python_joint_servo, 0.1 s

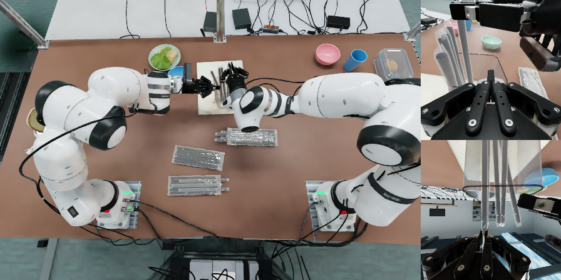R joints 48 20 3 -118 -127 126 -33, 568 -42 266, 97 17 -16, -18 98 0, 9. L joints -50 31 23 -118 -117 109 134, 500 19 190, 4 -98 -21, -98 -8 18, 0. Camera -54 28 1051, 31 3 -95, 0 -100 -3
right.servo_j([0.843, 0.357, 0.052, -2.062, -2.211, 2.195, -0.583])
right.gripper.move(0.009)
left.servo_j([-0.874, 0.532, 0.396, -2.058, -2.041, 1.902, 2.335])
left.gripper.move(0.000)

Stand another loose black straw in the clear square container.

right.servo_j([0.851, 0.403, 0.053, -2.040, -2.223, 2.162, -0.566])
right.gripper.move(0.000)
left.servo_j([-0.875, 0.556, 0.395, -2.049, -2.038, 1.908, 2.338])
